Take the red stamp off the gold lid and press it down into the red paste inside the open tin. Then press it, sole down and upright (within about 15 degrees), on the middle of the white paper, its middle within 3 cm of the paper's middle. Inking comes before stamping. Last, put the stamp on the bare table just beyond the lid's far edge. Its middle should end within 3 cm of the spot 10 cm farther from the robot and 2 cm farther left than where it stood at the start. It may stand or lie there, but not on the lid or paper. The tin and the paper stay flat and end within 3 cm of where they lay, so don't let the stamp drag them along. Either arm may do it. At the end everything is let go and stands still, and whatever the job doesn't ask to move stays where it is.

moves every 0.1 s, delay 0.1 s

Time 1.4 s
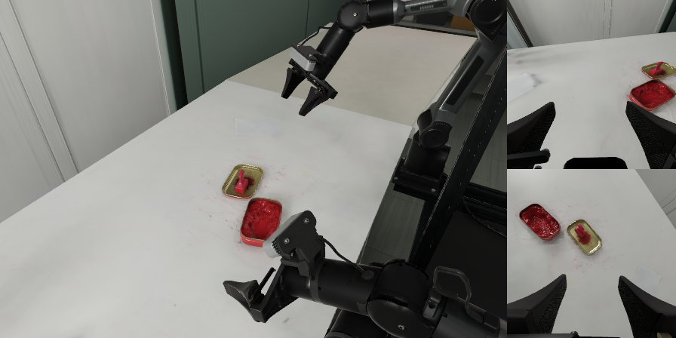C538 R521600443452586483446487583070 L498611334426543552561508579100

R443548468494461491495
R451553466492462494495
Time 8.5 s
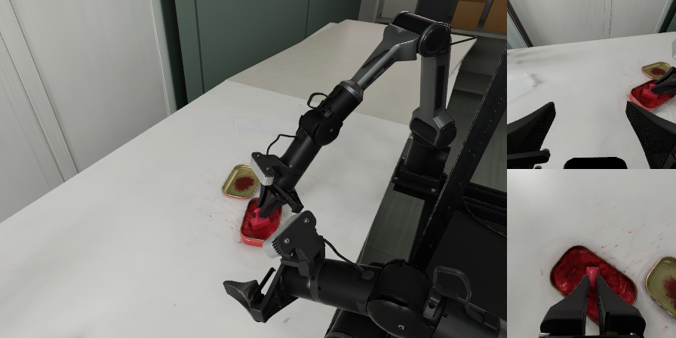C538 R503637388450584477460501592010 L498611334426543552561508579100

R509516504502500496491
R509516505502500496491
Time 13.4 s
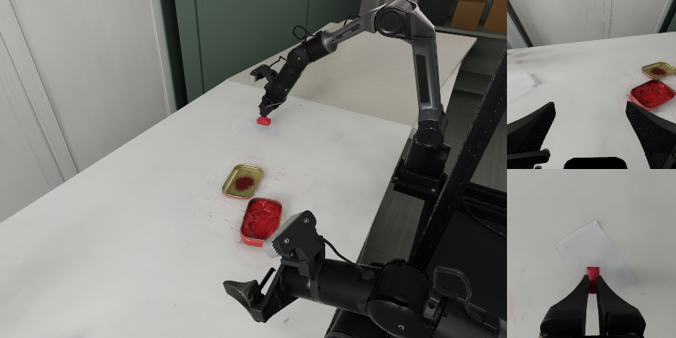C538 R507631496458587524551501586010 L498611334426543552561508579100

R496489503502500503491
R499495501
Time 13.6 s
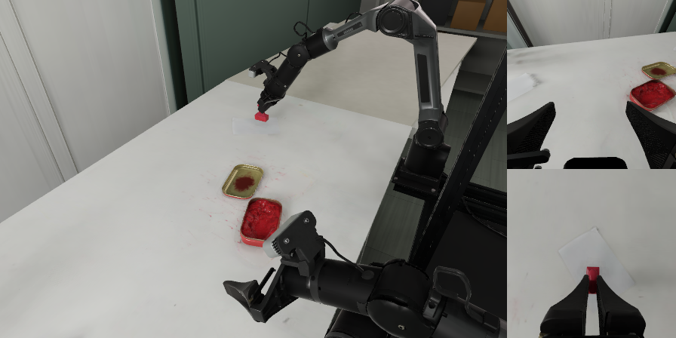C538 R506628497456586525551501586010 L498611334426543552561508579100

hold
hold
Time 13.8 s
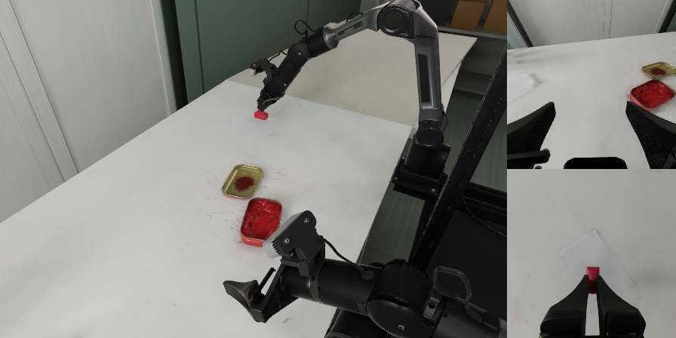C538 R506628497455586525551501586010 L498611334426543552561508579100

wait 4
R494502489500498500491
R487502477500496500491
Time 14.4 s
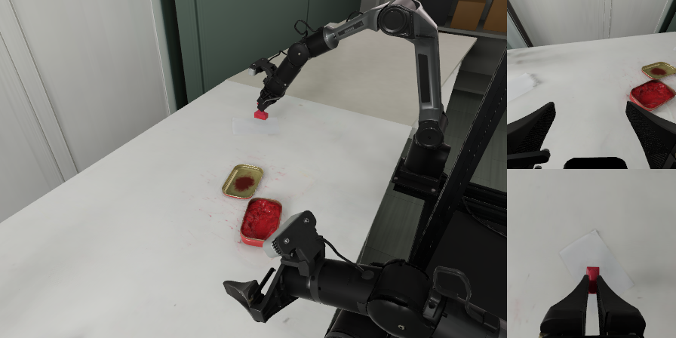C538 R506628497455586525551501586010 L498611334426543552561508579100

R475501455500489500491
R465501437500483499491
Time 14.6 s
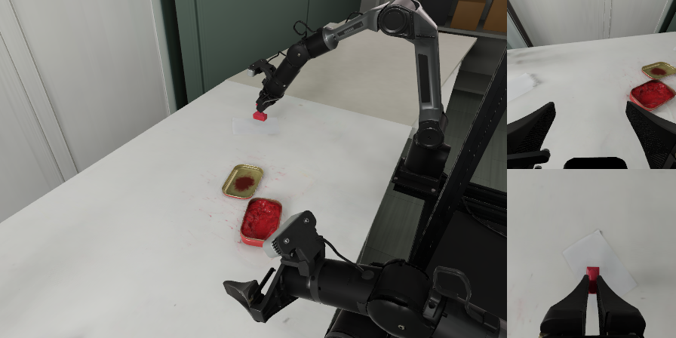C538 R503628492454586523548502588010 L498611334426543552561508579100

R460502427500477499491
R458502424500474499491
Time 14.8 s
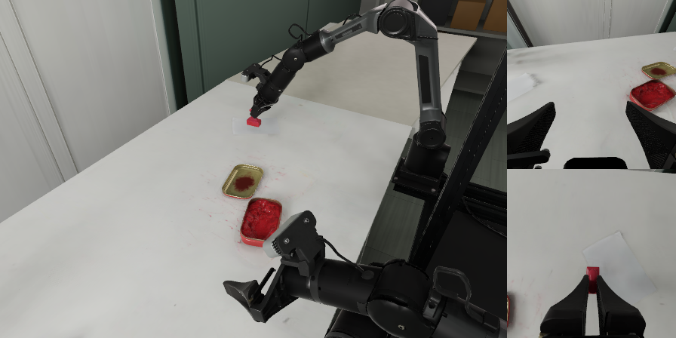C538 R497627481452586518537501593010 L498611334426543552561508579100

R458504423500472499491
R459505421499472499491
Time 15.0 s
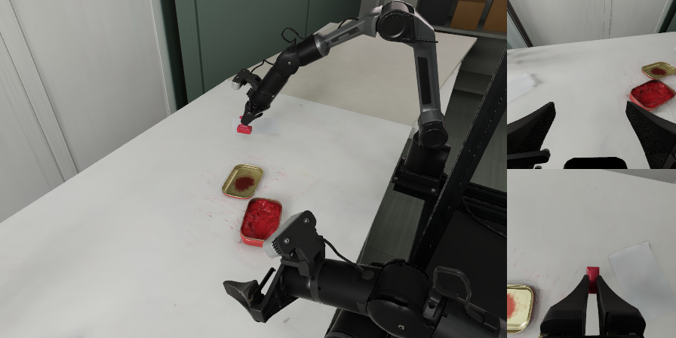C538 R489627469449585511522501598010 L498611334426543552561508579100

R459505421499476498491
R459505421499479498491
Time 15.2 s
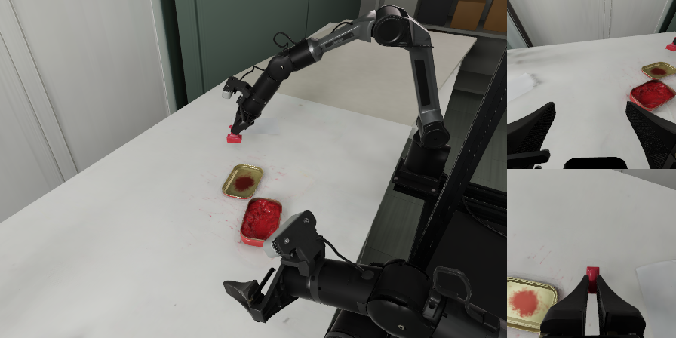C538 R482628456448585503507501600010 L498611334426543552561508579100

R462509424499487498491
R464514428500493498491
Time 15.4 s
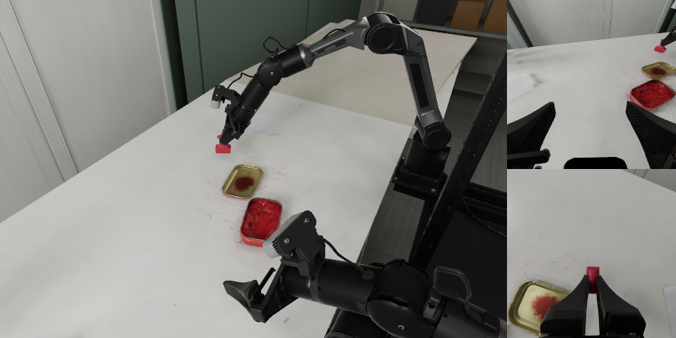C538 R477628446448585498500502600010 L498611334426543552561508579100

R476523450
R487529471
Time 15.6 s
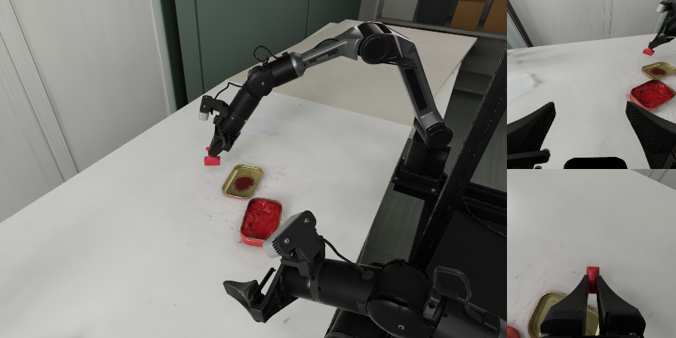C538 R470631432448585496495502600010 L498611334426543552561508579100

R496527489
R497520498
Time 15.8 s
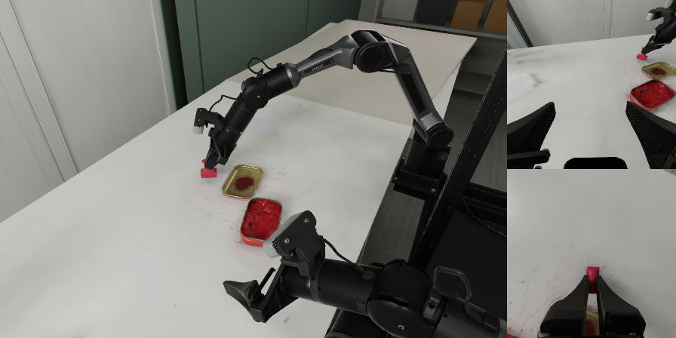C538 R470636430450587496495502600010 L498611334426543552561508579100

R497511499
R499507498
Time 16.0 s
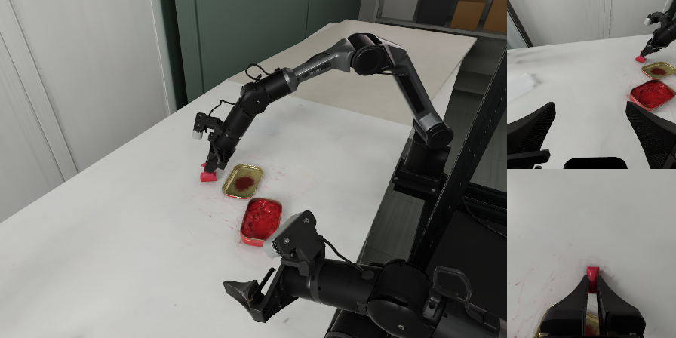C538 R469637430449586496496502600010 L498611334426543552561508579100

R500506498500500499521
R501506498500500499521
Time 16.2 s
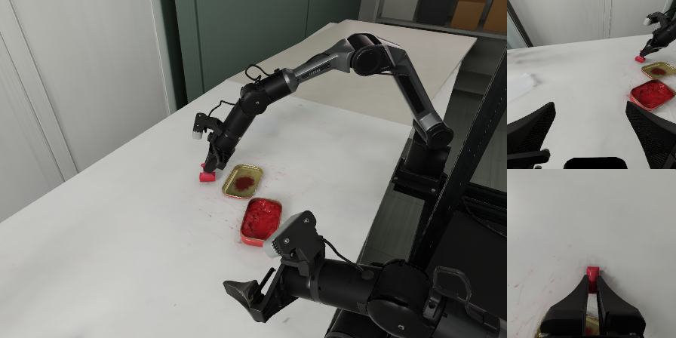C538 R469637430449586496496502600012 L498611334426543552561508579100

R501506498500500499516
R501506498
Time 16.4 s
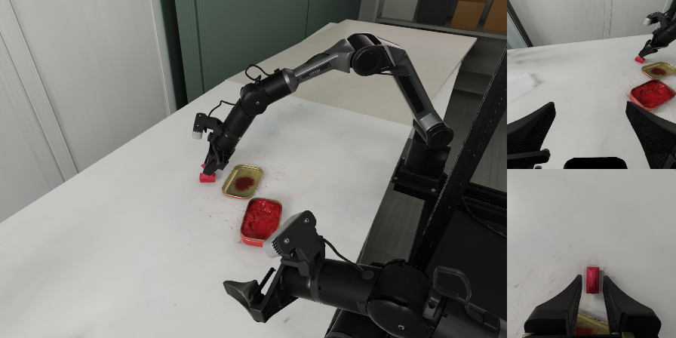C538 R469637430449586496496502600029 L498611334426543552561508579100

R501505499
R501504499
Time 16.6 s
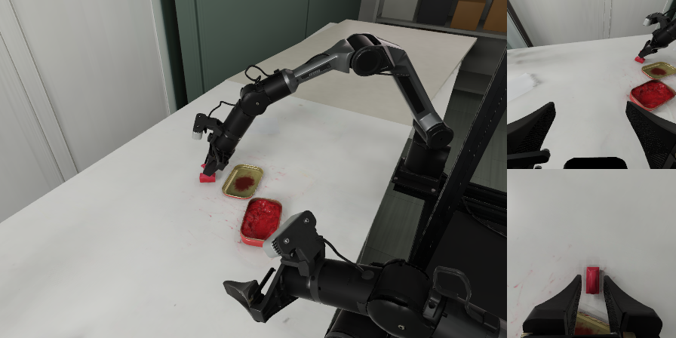C538 R469638430449586496496502600030 L498611334426543552561508579100

R501502499
hold
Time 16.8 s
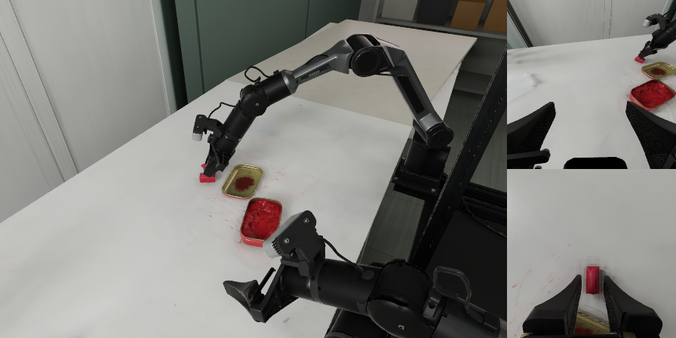C538 R469638430449586496496502600030 L498611334426543552561508579100

hold
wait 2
R506490500500500500517
